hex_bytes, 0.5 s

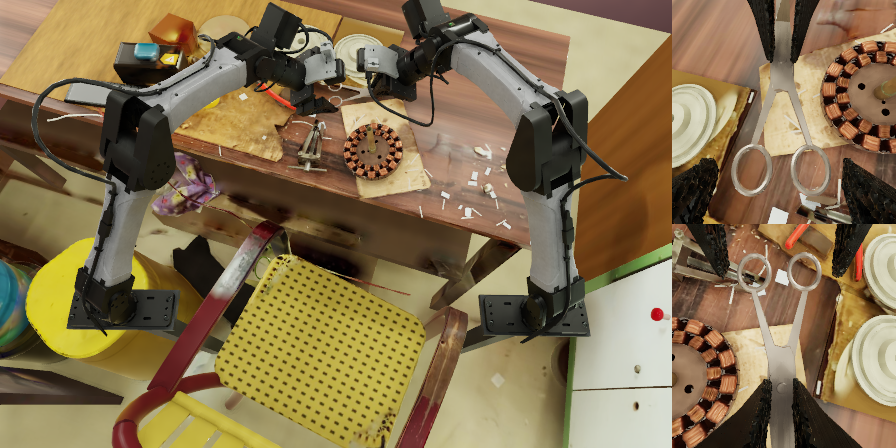R 90 771 609, -56 81 16, 1 -19 98, 16. L -4 778 609, 72 68 15, 3 19 -98, 81. Camera 888, 1 93 36, 100 -1 0

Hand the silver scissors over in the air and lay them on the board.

8027FB7FA7FB7F9802FFF7FA8078067F68017FE938
